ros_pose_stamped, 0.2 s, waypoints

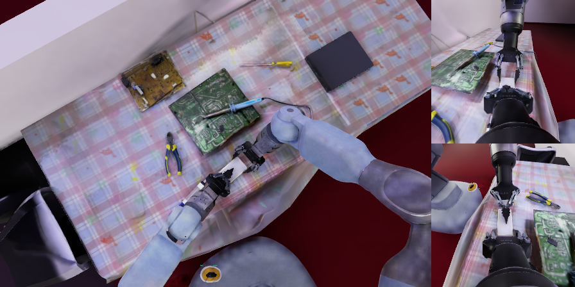R 480 -244 16, -9 52 -85, 99 17 0, 59. L 480 -215 27, 20 -72 -67, -96 -27 0, 0. Camera 481 -135 1089, 10 -7 -99, -52 -86 1
right_pose: {position: {x: 0.4800, y: -0.2439, z: 0.0162}, orientation: {x: -0.619, y: -0.736, z: -0.177, w: 0.210}}
right_gripper: {position: 0.0587}
left_pose: {position: {x: 0.4798, y: -0.2150, z: 0.0272}, orientation: {x: 0.727, y: -0.553, z: 0.325, w: 0.246}}
left_gripper: {position: 0.0000}

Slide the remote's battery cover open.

right_pose: {position: {x: 0.4800, y: -0.2440, z: 0.0163}, orientation: {x: -0.619, y: -0.736, z: -0.176, w: 0.210}}
right_gripper: {position: 0.0177}
left_pose: {position: {x: 0.4785, y: -0.2152, z: 0.0241}, orientation: {x: 0.726, y: -0.555, z: 0.324, w: 0.247}}
